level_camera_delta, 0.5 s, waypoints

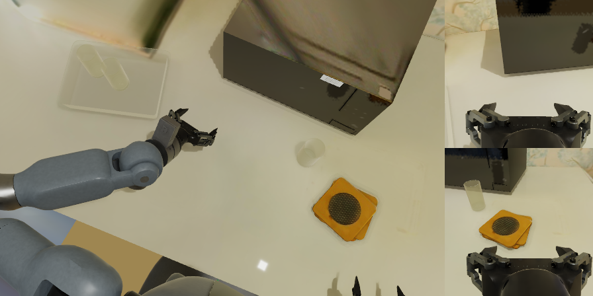R 395 972 -71, 17 61 78, 98 1 -22, 103. L -56 966 370, 42 67 61, 82 0 -57, 103. Camera 1119, 0 96 28, 100 0 0

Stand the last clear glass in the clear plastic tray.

L679502420500544500501
